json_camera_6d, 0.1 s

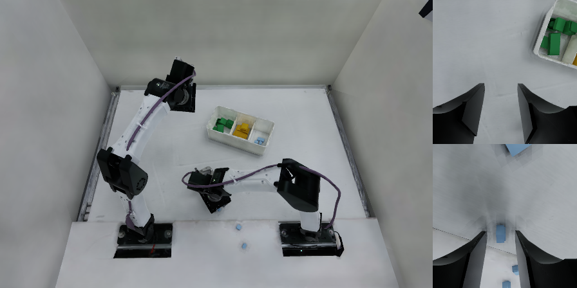R 5 247 952, -9 38 92, 85 -45 27, 35. L -124 -139 902, 0 -15 99, 100 8 1, 44. Camera 963, 0 -52 -86
{"right": {"position": [0.005, 0.247, 0.952], "rotation": [-0.518, -0.806, 0.285, 0.851, -0.450, 0.271], "gripper": 0.035}, "left": {"position": [-0.124, -0.139, 0.902], "rotation": [0.082, -0.985, -0.149, 0.997, 0.082, 0.009], "gripper": 0.044}}

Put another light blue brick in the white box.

{"right": {"position": [0.005, 0.247, 0.953], "rotation": [-0.518, -0.806, 0.286, 0.851, -0.451, 0.270], "gripper": 0.031}, "left": {"position": [-0.124, -0.139, 0.901], "rotation": [0.083, -0.985, -0.149, 0.997, 0.083, 0.009], "gripper": 0.044}}
